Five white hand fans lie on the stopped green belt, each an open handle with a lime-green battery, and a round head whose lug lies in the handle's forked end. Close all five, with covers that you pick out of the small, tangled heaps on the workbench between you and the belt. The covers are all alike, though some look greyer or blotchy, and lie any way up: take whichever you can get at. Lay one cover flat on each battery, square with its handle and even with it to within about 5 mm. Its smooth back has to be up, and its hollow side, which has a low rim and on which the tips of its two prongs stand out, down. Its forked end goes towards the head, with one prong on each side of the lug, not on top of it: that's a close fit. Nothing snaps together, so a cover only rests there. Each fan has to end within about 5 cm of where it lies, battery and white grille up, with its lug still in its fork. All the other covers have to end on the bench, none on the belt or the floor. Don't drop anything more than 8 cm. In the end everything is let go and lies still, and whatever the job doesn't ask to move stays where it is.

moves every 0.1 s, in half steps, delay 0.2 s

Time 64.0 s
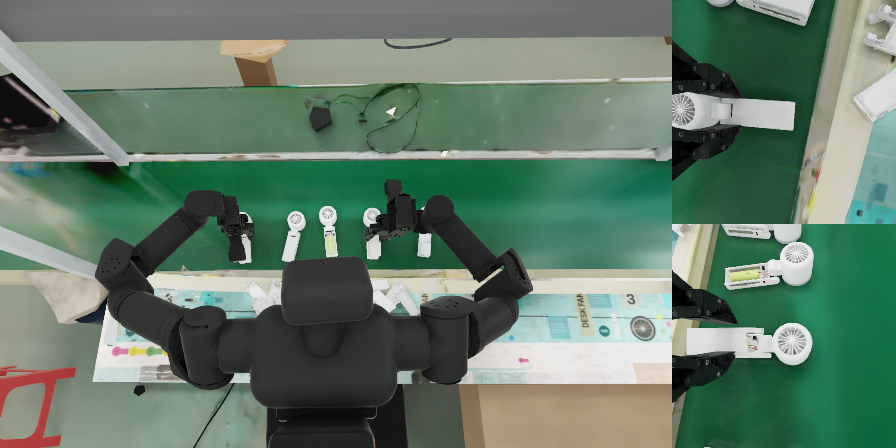C571 R527820348474597501597526499037e595747291 L415827352492600503402493481038e375730292

hold
hold
hold
R498506499
R498510499498498499490
R498514499
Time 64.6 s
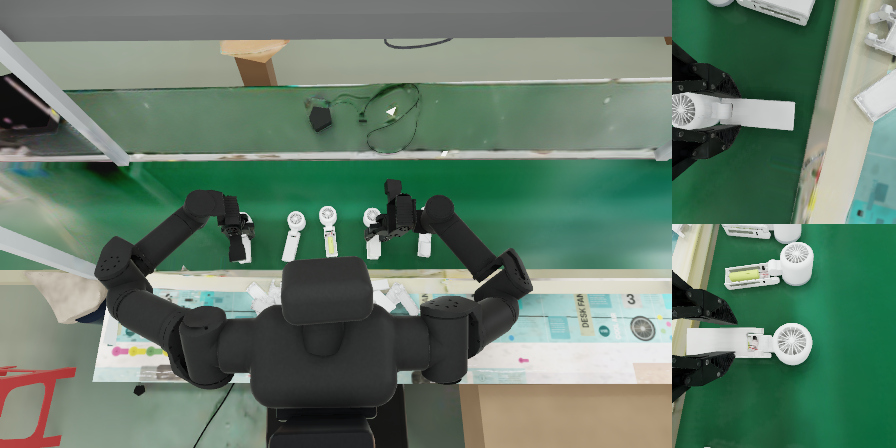C571 R527820348474597501597526499037e595747291 L415827352492600503402492481038e375730293

R499510502498498499490
R499510502
R499510502
R498514499
R501510498
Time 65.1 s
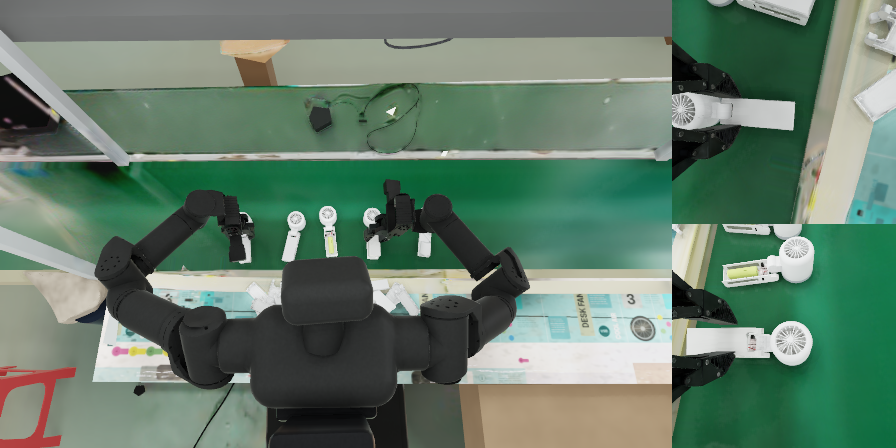C571 R527823348474597499597526499037e594747292 L415827352492600503402492481038e375730293

R499510496e503494503
R501512498e503496503
R504510499
R502508501
R498510499
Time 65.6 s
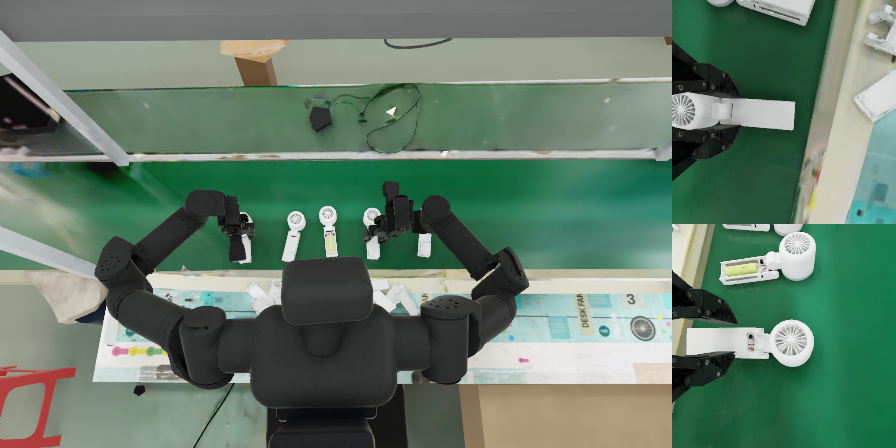C571 R527825348474597499597526499037e593747292 L415827352492600503402492481038e375730293

R497508497
R495504496
R492502497
R492502497
R496506499
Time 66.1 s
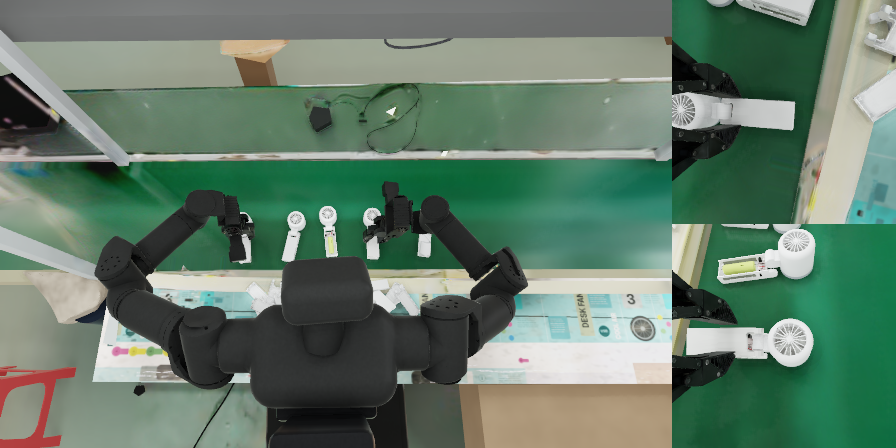C571 R526826348474597499597526499037e593748292 L415827352492600503402492481038e375730293

R498508499
R498508499
R499508497499498497490
R499506497500498494490
R499506497499500489490
